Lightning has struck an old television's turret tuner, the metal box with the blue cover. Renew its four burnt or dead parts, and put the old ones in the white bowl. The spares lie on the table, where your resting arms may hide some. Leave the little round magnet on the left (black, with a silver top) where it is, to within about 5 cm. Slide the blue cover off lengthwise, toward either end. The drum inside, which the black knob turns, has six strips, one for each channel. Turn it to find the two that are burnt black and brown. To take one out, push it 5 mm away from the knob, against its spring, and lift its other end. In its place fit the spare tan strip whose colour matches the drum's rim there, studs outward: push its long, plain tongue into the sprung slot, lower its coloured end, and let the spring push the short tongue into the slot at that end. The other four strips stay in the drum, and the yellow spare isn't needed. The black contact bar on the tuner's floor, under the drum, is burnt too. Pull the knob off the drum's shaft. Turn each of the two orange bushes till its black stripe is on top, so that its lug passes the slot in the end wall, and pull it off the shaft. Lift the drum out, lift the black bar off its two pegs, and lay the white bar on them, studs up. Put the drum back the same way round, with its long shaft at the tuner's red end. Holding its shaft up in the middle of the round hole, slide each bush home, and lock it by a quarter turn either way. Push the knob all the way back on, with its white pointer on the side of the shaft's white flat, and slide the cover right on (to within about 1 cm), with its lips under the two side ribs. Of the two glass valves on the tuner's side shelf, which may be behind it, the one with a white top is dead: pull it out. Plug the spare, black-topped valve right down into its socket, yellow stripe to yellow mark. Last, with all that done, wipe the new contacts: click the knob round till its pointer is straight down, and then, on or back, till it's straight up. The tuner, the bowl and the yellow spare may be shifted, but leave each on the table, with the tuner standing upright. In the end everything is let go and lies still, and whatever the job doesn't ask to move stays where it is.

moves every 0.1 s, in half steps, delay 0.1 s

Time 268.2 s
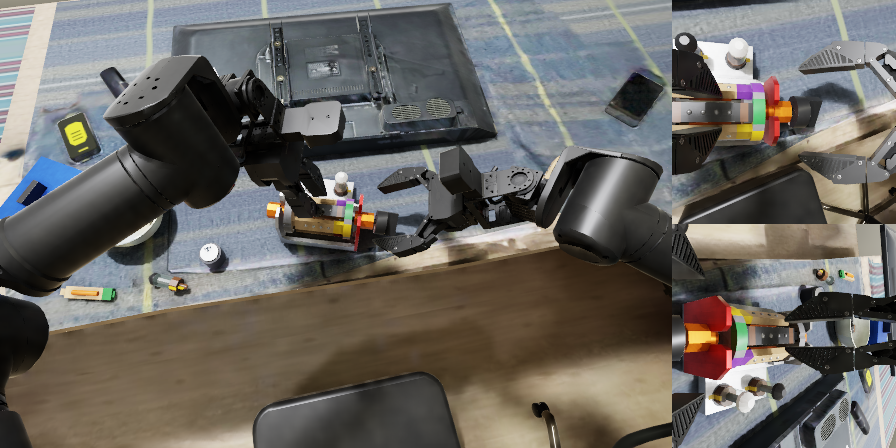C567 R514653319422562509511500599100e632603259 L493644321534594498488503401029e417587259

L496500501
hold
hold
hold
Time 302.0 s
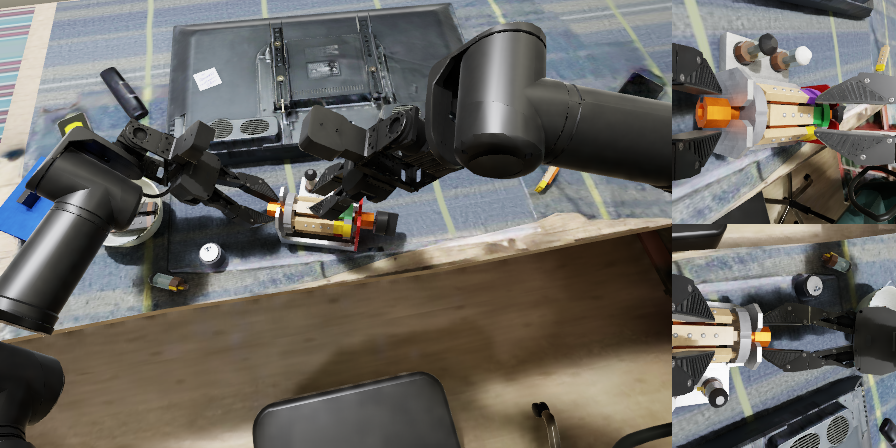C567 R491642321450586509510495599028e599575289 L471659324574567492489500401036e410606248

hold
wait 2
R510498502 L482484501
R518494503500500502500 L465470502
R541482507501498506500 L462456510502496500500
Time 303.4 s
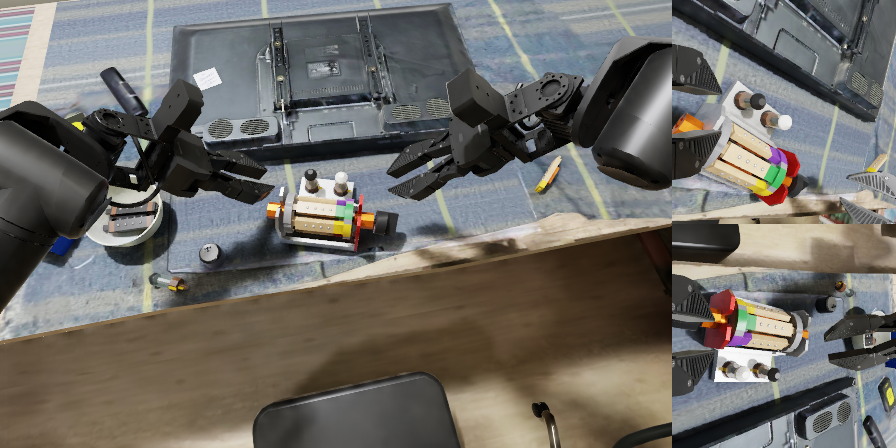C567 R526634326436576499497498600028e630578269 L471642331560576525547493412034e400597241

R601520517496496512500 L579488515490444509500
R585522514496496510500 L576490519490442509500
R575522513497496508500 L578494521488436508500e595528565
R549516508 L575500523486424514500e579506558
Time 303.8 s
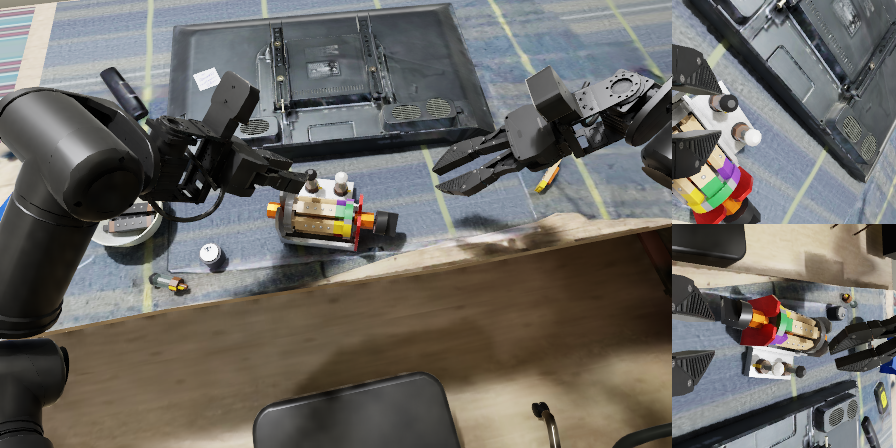C567 R544637329430571494491500600028e637580259 L483640334544581539574492433034e412605250

R534512506500500502500 L585502522481414517500e583500559
R512506500 L578514519476406520500e584500555
R506506501 L563532511470400521500e588500553
L547556498465402525500e589506547
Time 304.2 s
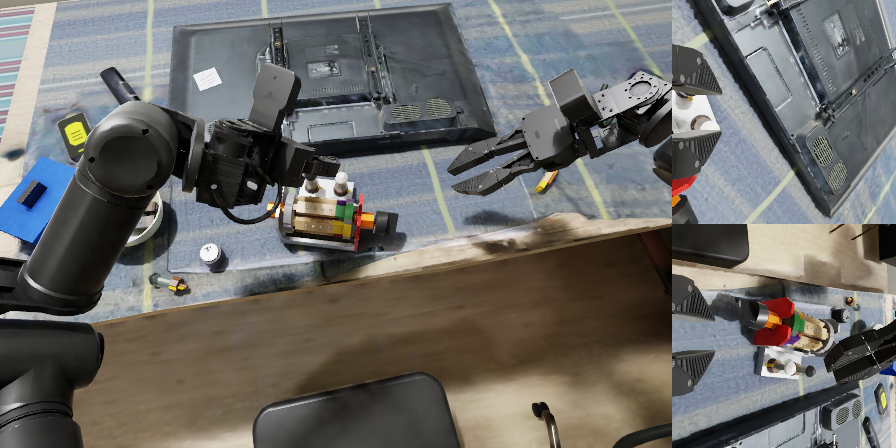C567 R550638330429570493490500600028e638581257 L496638341532580551589492456034e420607256

L535574486463410524500e590508542
L520562477473444518500e562506527
L514530480488484508500
L496502499
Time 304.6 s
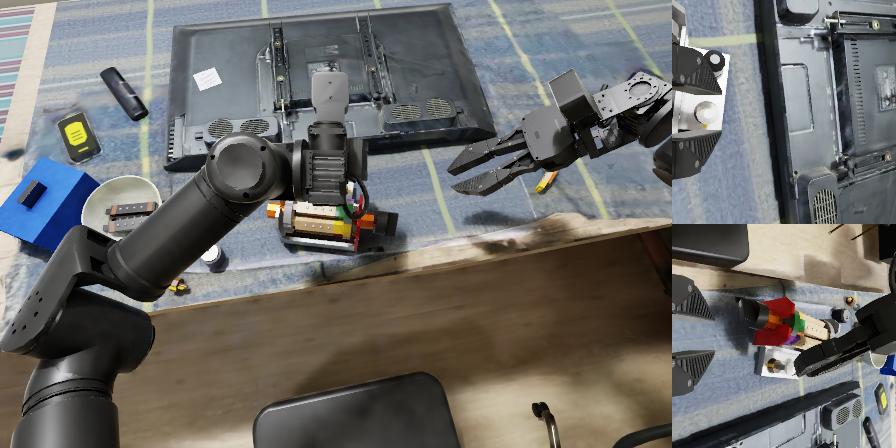C567 R550639330429570493490500600028e638581257 L502648340501590544600499499034e433608262

L502496500
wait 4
L504520499498500500500
L507542495498500502500
L505544495
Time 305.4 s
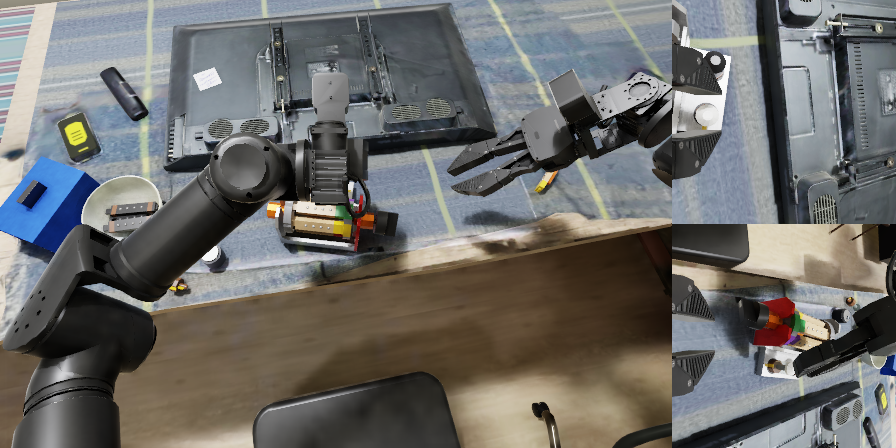C567 R550639330429570493490500600028e638581257 L502650340500590544600500500034e433608262

L503532496e488480502
L500522500e481470505
L492518501
L498520498
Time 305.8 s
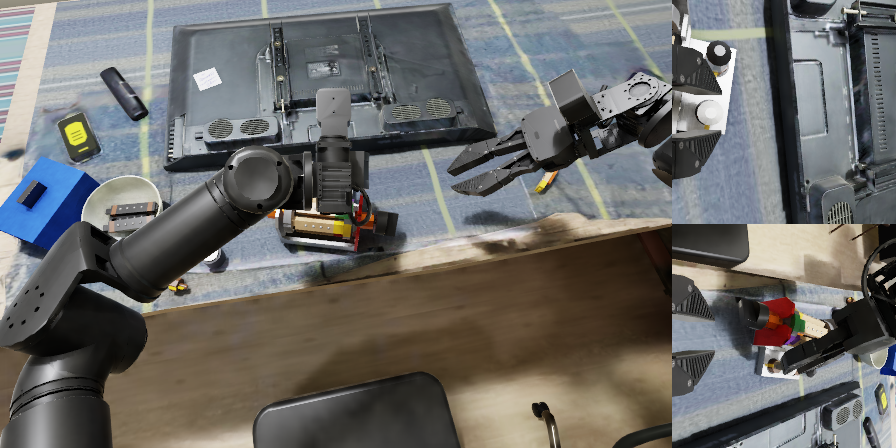C567 R550639330429570493490500600028e638581257 L503656340500590543600500500034e431606262

L498522500
L498516500498500500465e493486503
L498508500498500500465e493482503
L495498503502500502476
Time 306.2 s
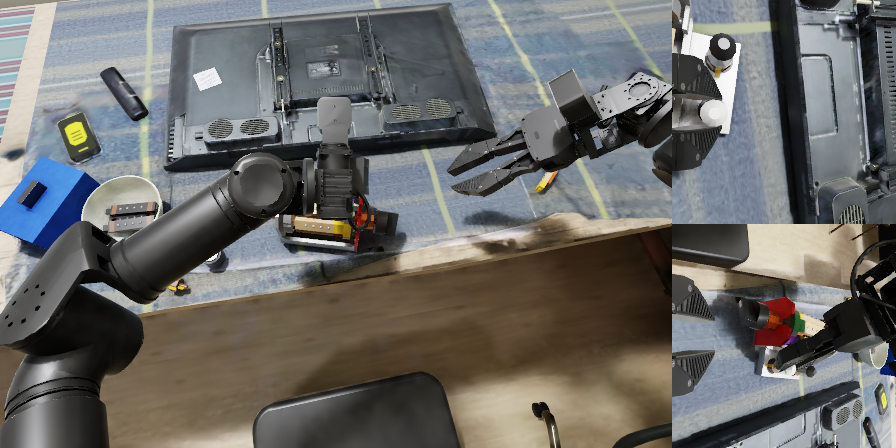C567 R550639330429570493490500600028e638581257 L503659339501591542600500500024e431606262

L496498501502500500476
L496498501502500500476
L498488502
L498478502
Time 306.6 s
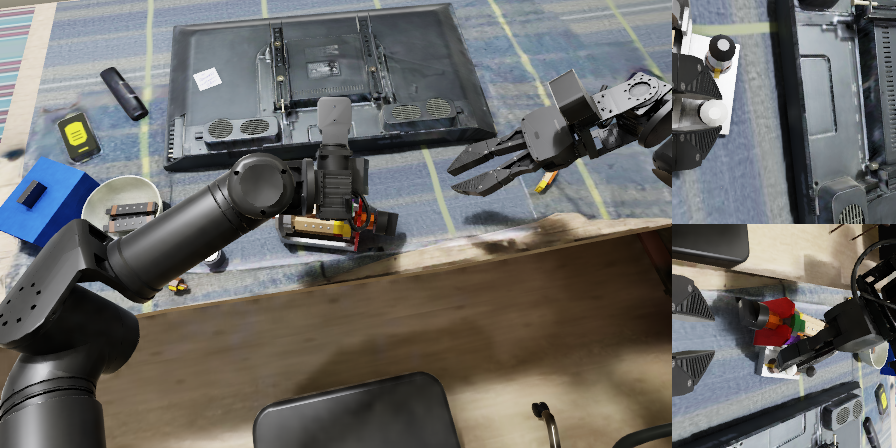C567 R550639330429570493490500600028e638581257 L503659339500590543600500499024e430604262

L497470504
L497468504e492460509
L500458502e490450511
L495446505
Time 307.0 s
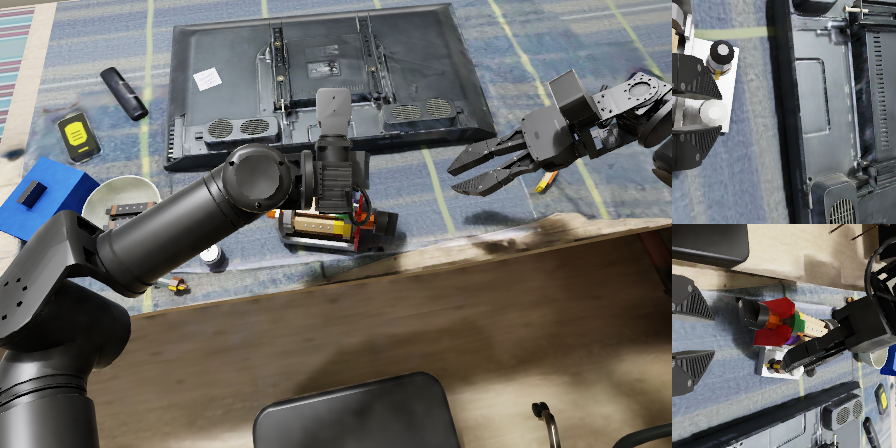C567 R550639330429570493490500600028e638581257 L503654339501591542600499500024e429600263

L499432504
L500420502
L491418503e485436504
L482426501504504499490e474432496
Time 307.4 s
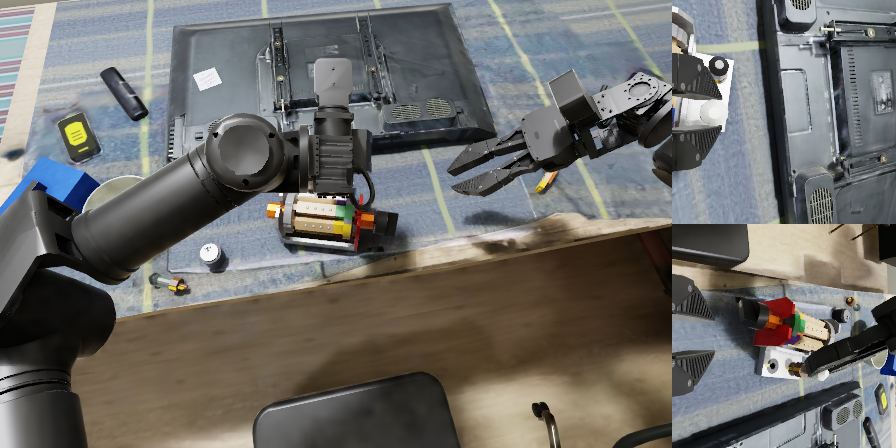C567 R550639330429570493490500600028e638581257 L502640339500591542600500500024e428592264

L443448499510508500490
L420472491514512498490
L397488485517514497490
L396494478517516495490
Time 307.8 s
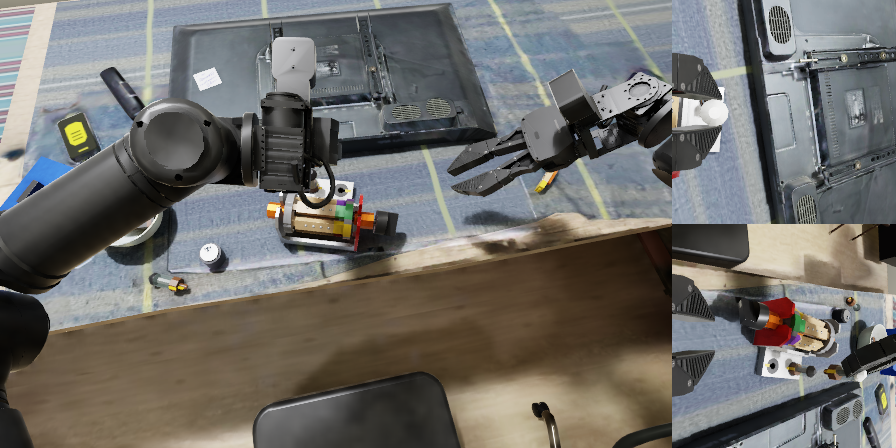C567 R550639330429570493490500600028e638581257 L490631338505587549600499493024e415585258

L388498479517516495490
L392500478517518495490
L388500479517516495490
L388498477517516495490
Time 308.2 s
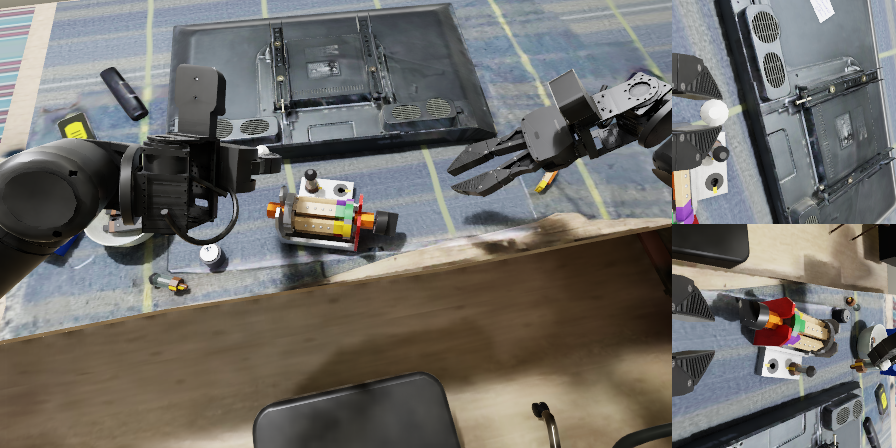C567 R550639330429570493490500600028e638581257 L467631334515579559598496480024e397587238

L388498477517514495490
L388500477515514496490
L388502477515514496490e471504398
L386500479517514495490e478500399
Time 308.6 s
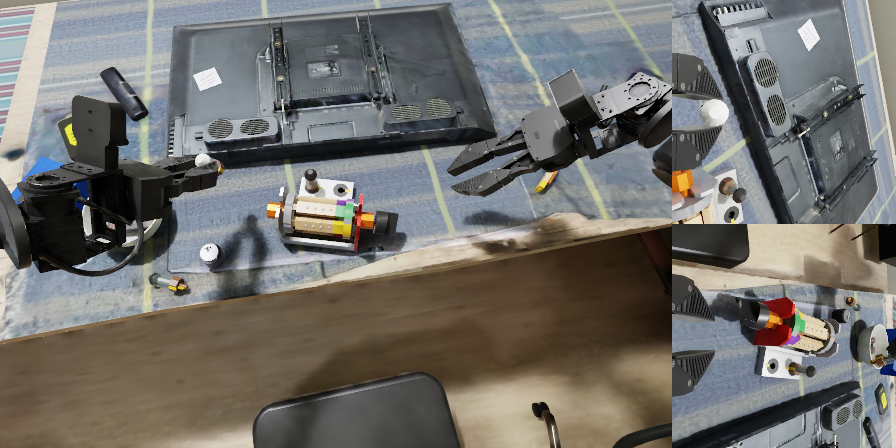C567 R550639330429570493490500600028e638581257 L444630330526571566594496467024e386586216

L388502477517514495490
L386504477515514496490
L386506479515514494490
L382506480515512494490
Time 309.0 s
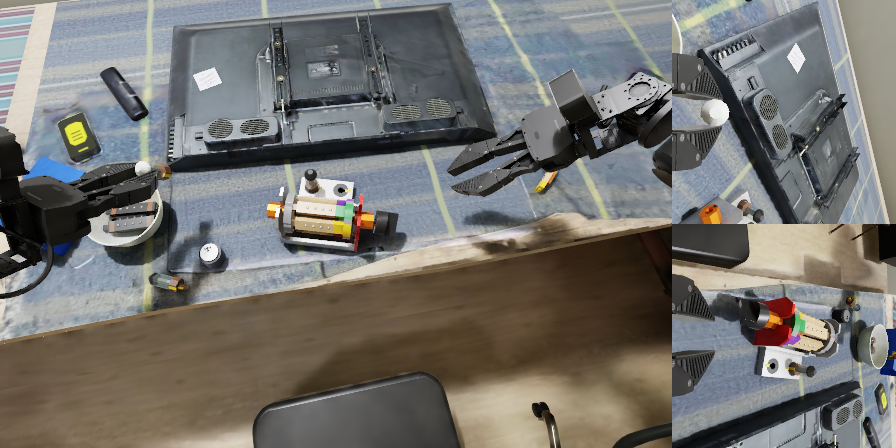C567 R550639330429570493490500600028e638581257 L421629326538560571589497455024e383585199

L386516479513512496490
L392520482513512496490
L429558488507506497490
L463592494
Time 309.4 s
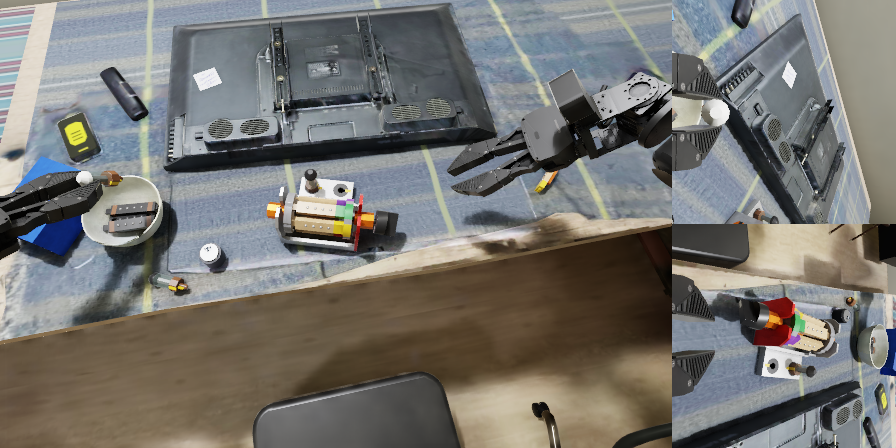C567 R550639330429570493490500600028e638581257 L400631323547550573584500446024e383585194

L495568493
L497524495
hold
hold
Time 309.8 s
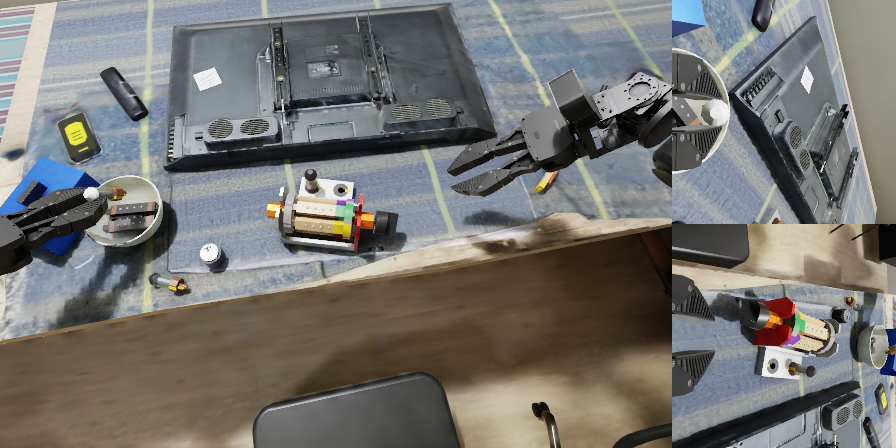C567 R550639330429570493490500600028e638581257 L398642322547551572584499446024e383588196

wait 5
L500518498
L498538498
L497552493
L497552493500500500490
L497550495
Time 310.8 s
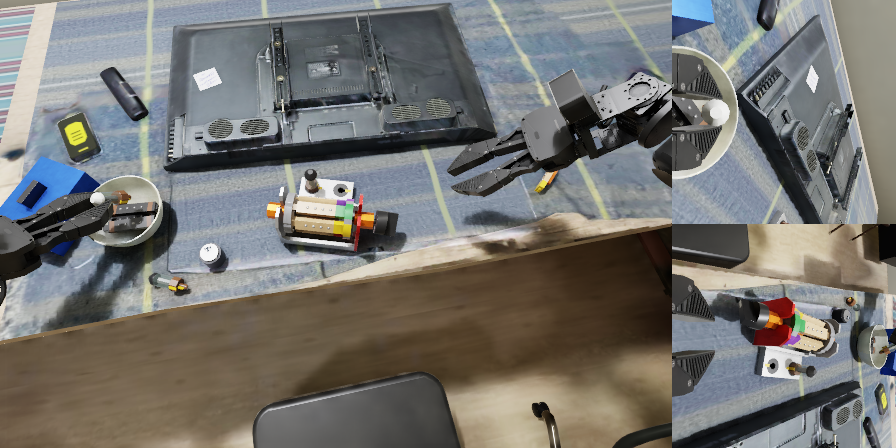C567 R550639330429570493490500600028e638581257 L397647322547550573584500446024e384589197

L497554493
L497532495498500500514
L499514496498500500511
L498502498500500500509
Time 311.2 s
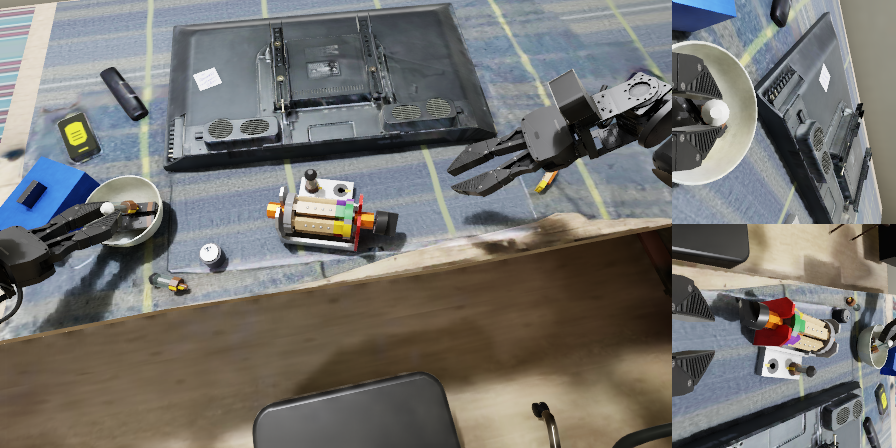C567 R550639330429570493490500600028e638581257 L397655322547550573584500446028e384592199

hold
L498504498
L498504498
L500504498
L500476498
L500448498
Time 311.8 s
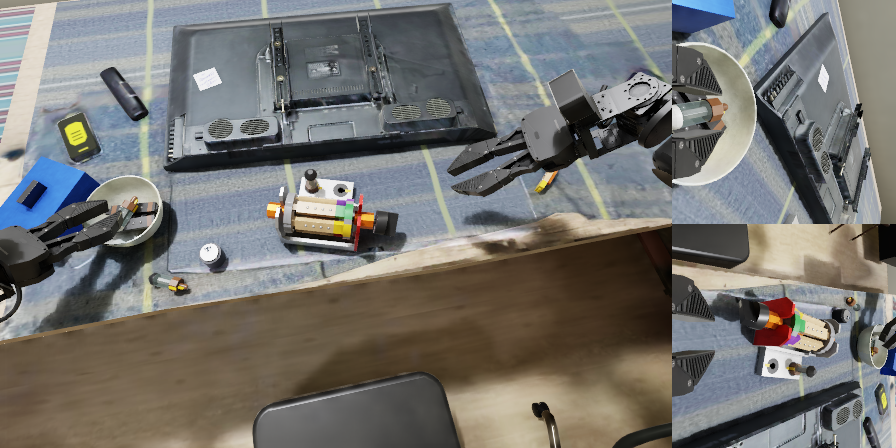C567 R550639330429570493490500600028e638581257 L397654321547550573584500445034e384591199

L500434498499502504500
L507440495499504506500
L521470481493520517500
L532500467489534531500
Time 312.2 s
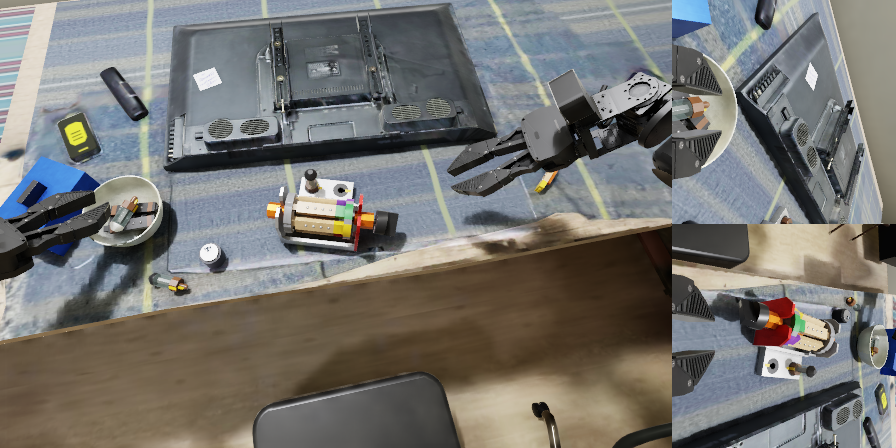C567 R550639330429570493490500600028e638581257 L398644320548554569581503442034e383588196

L539512464486538536505
L543514461485540538505
L545510463486540534500
L543512461486538534500
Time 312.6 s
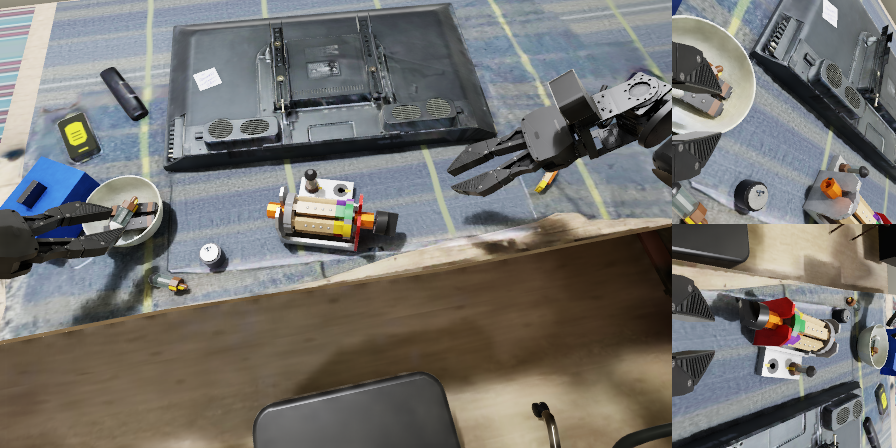C567 R550639330429570493490500600028e638581257 L405647311548574548559514420037e383587197

L541510462486538534500
L541508462486538534500
L542510465488538535500
L543514463486540534500
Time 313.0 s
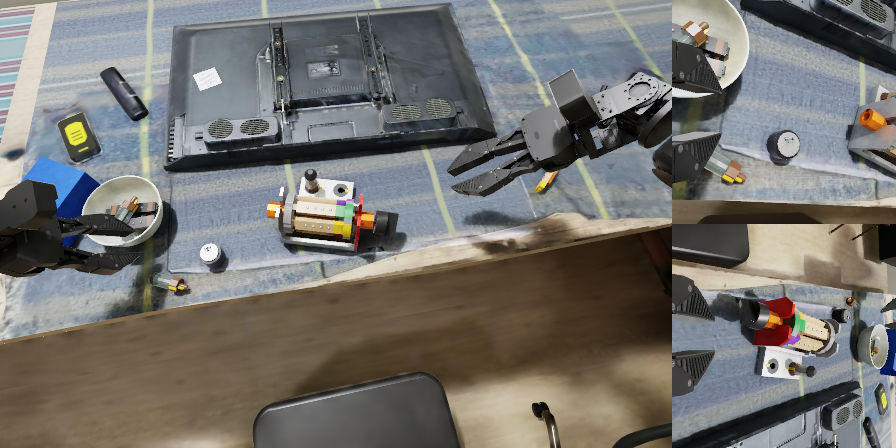C567 R550639330429570493490500600028e638581257 L413650302536589527529517406038e384588202

L543522459483542538500e506526536
L546528457483544540500e509532540
L547530459484540534500
L539530464487536530500
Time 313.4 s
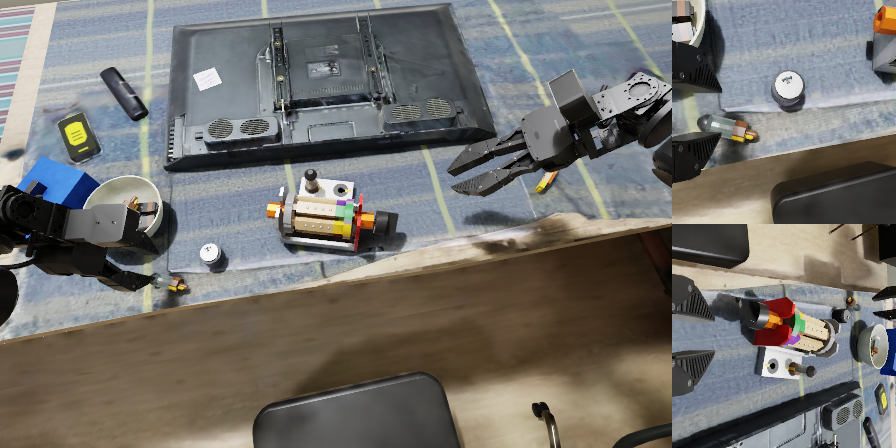C567 R550639330429570493490500600028e638581257 L420655294514599508495508400038e385592209

L527522474490526521500
L519514483494516513500
L507506493497506508500
L505502497
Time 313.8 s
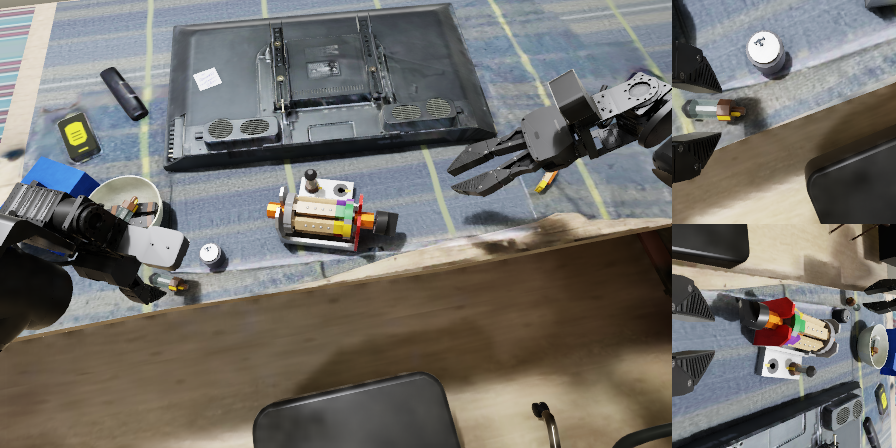C567 R550639330429570493490500600028e638581257 L425659289500600501478501402038e386594214

L500500498
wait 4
L501530504500502500500
L503558509
L504552501496502499500
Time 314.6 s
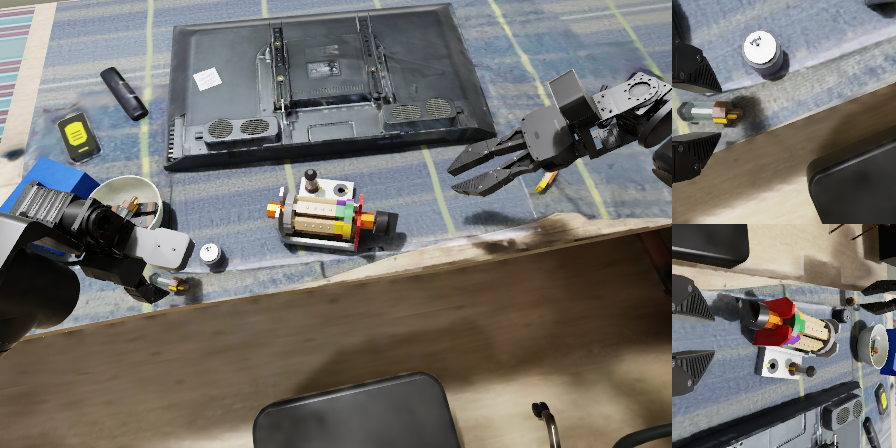C567 R550639330429570493490500600028e638581257 L425662290499600501477501403038e387595215

L501532496
L500520500
L502520498
L502520498
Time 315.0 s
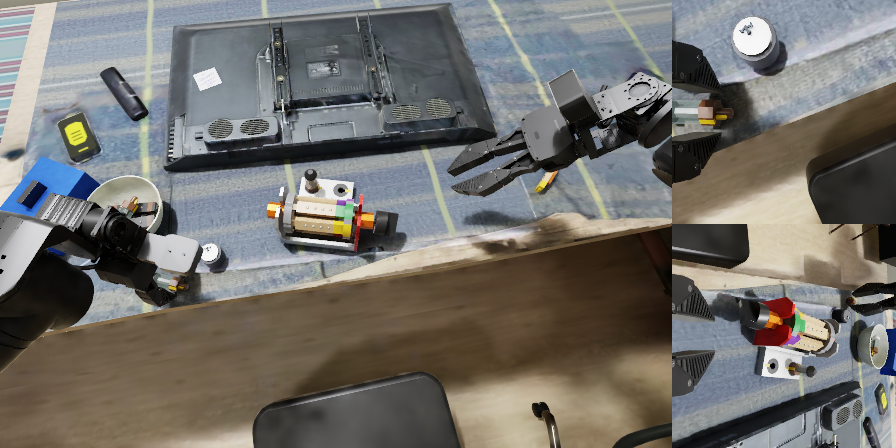C567 R550639330429570493490500600028e638581257 L425668290499600500477500403038e388597216

L500522498
L500514498500502500461
L502506498500502500461
L502502500500500500472
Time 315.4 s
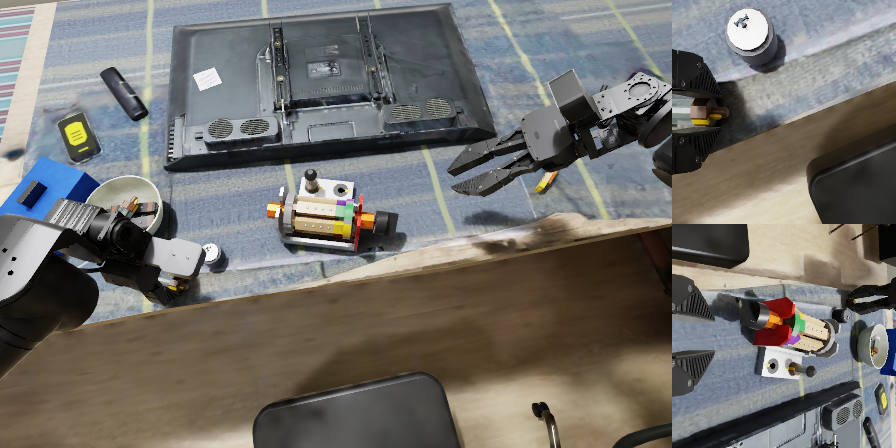C567 R550639330429570493490500600028e638581257 L425671290499600500476500403027e388598216

L502502500500500500475
L502502500500500498474
L502502500500500498474
L500474498
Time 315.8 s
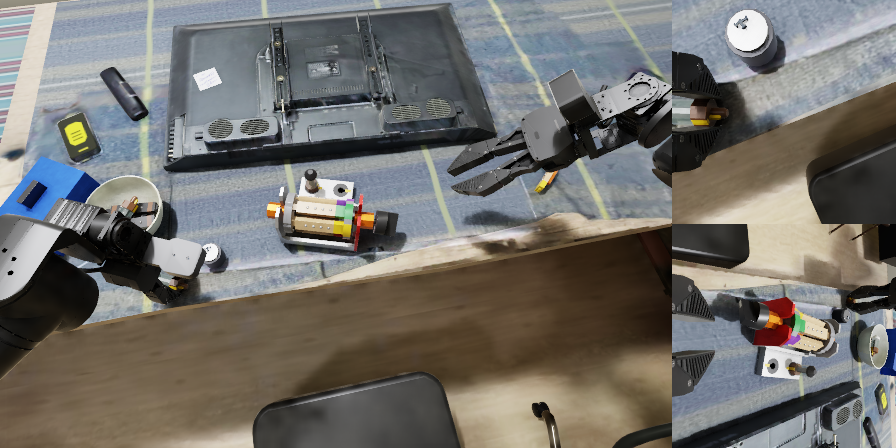C567 R550639330429570493490500600028e638581257 L426671290500600500476500403026e388598216

L500446498
L499456506
L501484506
hold
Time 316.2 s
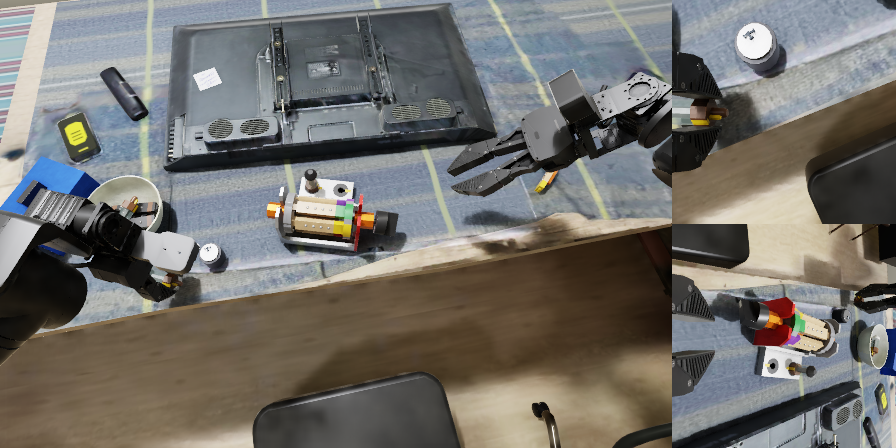C567 R550639330429570493490500600028e638581257 L426665290500600500476500403026e387596216

hold
L504472501498498498490
L506444503499496496490
L519440519497484481490
L532454526491472468490
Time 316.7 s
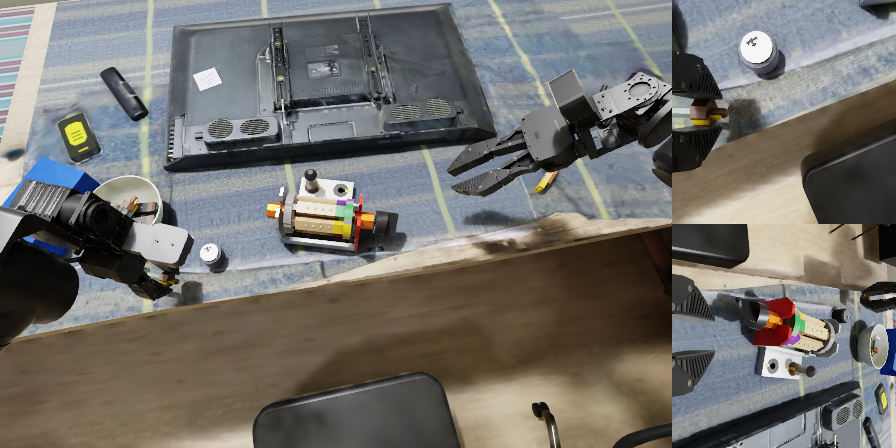C567 R550639330429570493490500600028e638581257 L427658290504600498480499402026e387595217

L535462532490464464490
L537464535488462462490
R465486490500514514500 L537466535487462459490
R430474480502526527500 L537468533487462459490
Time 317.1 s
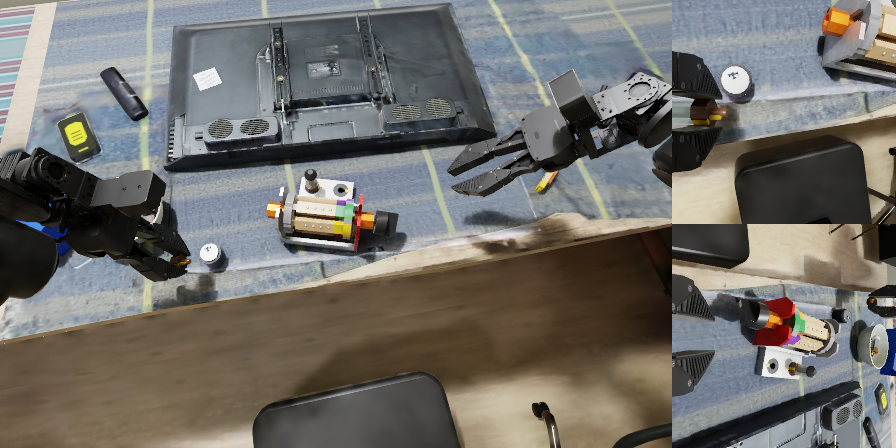C567 R548638331427568495493499600028e638581257 L436650296533594494504492400026e389596220

R422472469501526529500 L537468533489462460490
R420472468499526528500 L537468531489462460490
R419474466499526530500 L537468531487462459490
R419476464501526531500 L537468531487462459490
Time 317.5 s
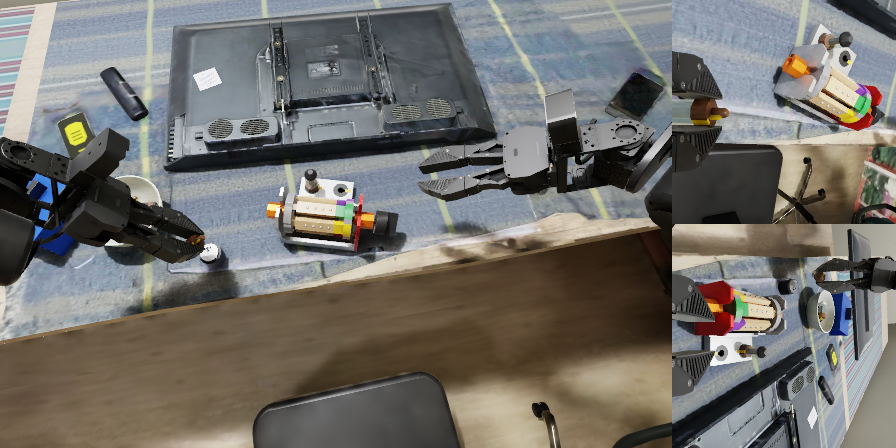C567 R532631327415550514515498599028e642581251 L445643302561579498527477406026e390598222

R421478464499526528505 L537468531487462459490
R419478464499526530505 L535468530487462459490
R415476463499526530505 L537470531487462459490
R414480459497524530500 L535470530485464459490
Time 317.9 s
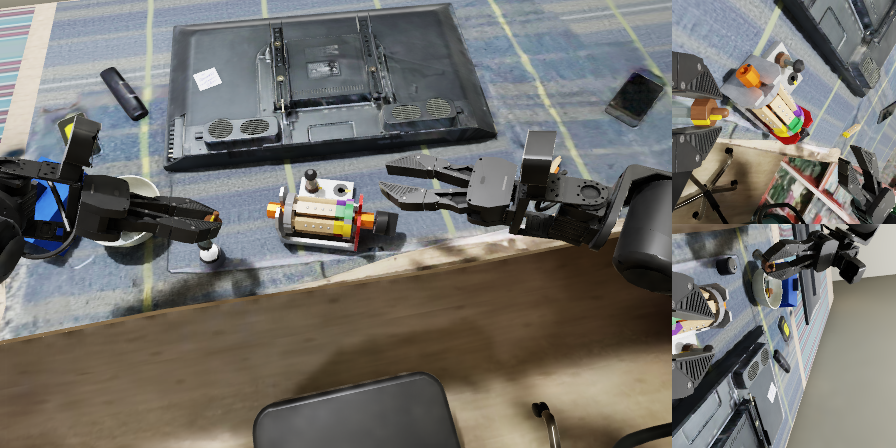C567 R516624323411530535537502593032e641584251 L453635308581557512542458419026e390603220

R411478461499524530500 L535470530485464459490
R413480461499524530500e453576551 L535470532487462459490
R420482460497520528500e445586548 L534470528487462459490
R430482468498518526500 L534470526487464459490
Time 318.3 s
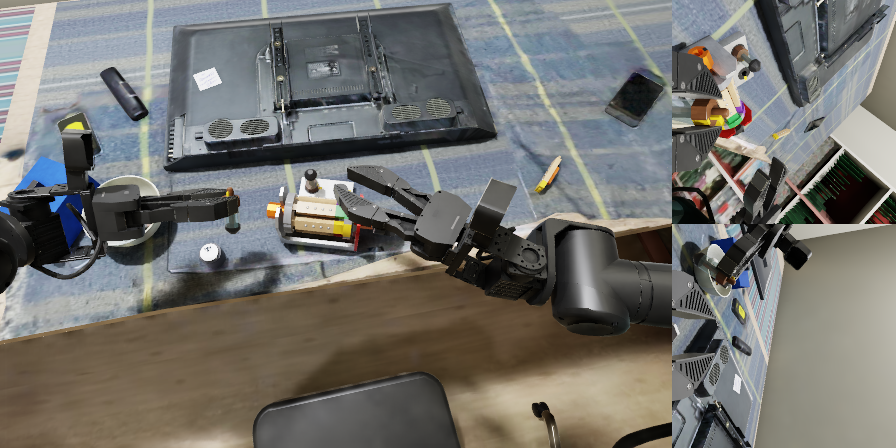C567 R499618318416511553554510583033e634594260 L462628315589533531545436438026e392611216

R449486477499512518500 L536470526487464459490
R466494484498506512500 L538472529487464459490
R487500494 L538474527487464459490
R494502497 L538472525485464457490
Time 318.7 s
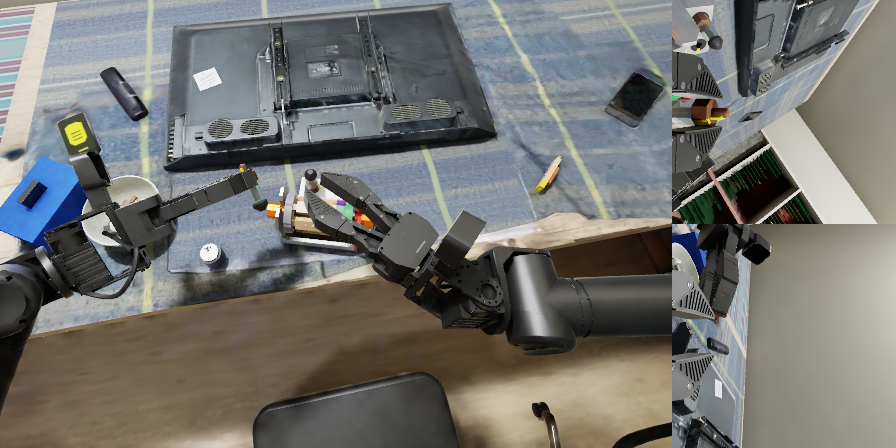C567 R490616314420501560559518579033e626605266 L470620323582508557536416459026e397623207

L535474518486468461490
L534476516490472466490
L523482510494480477490e550554482
L515488505496488485490e537538488
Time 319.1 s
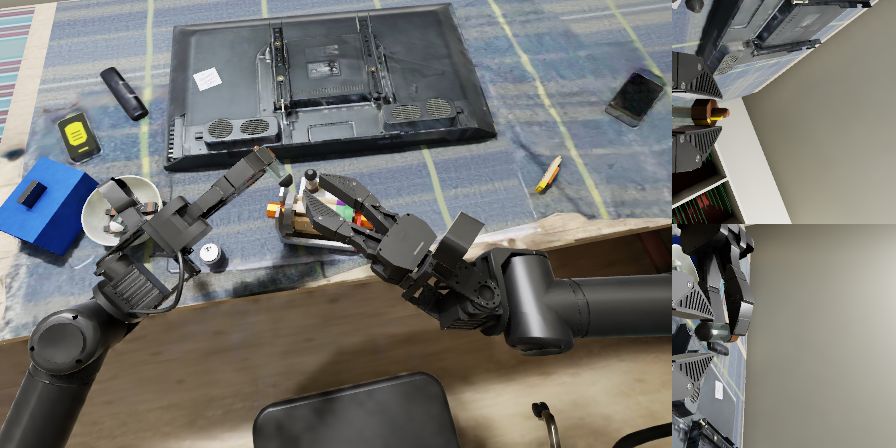C567 R490616314420501560559518579033e625605266 L476616327570496571523407472026e404633201

L501492504499494494490
hold
hold
hold
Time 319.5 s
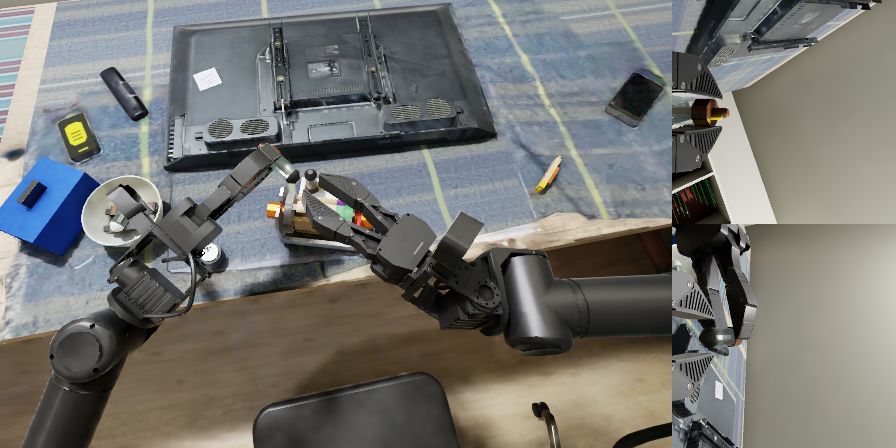C567 R490616314420501560559518579033e625606266 L477615328567494574520406473026e408637200

R486500512
R469500525502498498500
R462496530504496499500
R464496531
R474498522
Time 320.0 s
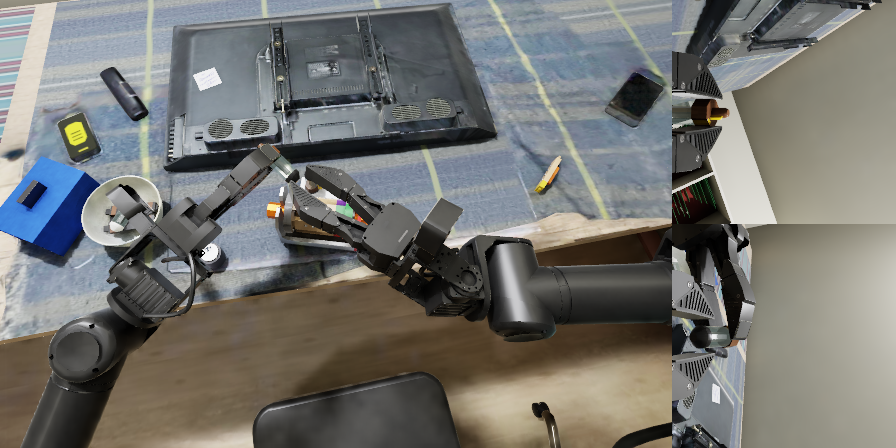C567 R485616319419501559558517580033e621607270 L477614328567494574520406473026e407637200

R482496513
R486498510
R488498510
R493498505500498500466
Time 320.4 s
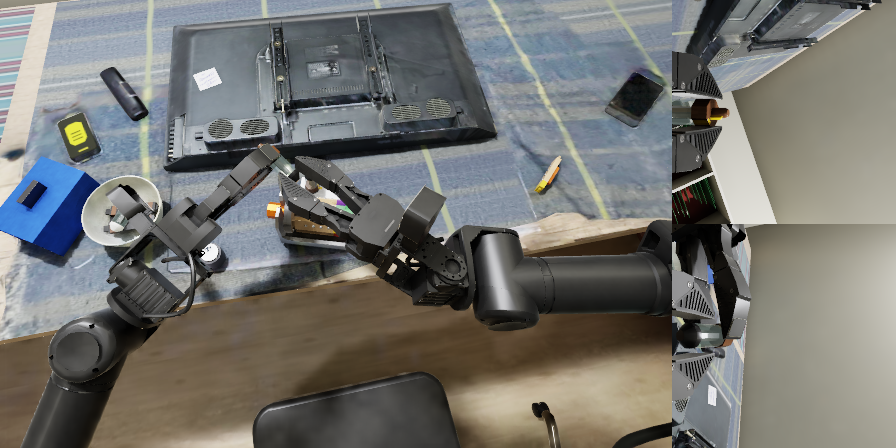C567 R481616322419501559558517580033e617608272 L477614328567494574520406473026e407637200

R498498502500498500466
R500498502500500500476
R500498502502500500476
R500498500502500500476
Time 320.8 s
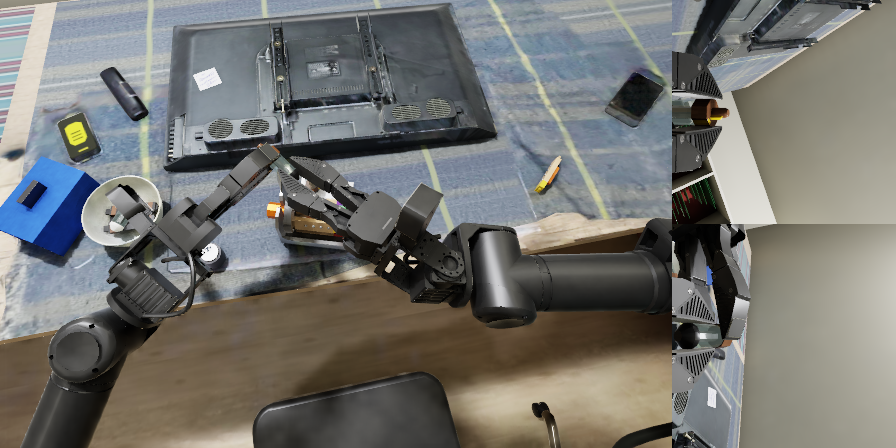C567 R480616322419501558557517580024e616608272 L477614328567494574520406473026e407637200

hold
hold
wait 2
L500500500500500500514
L500500500500500500513
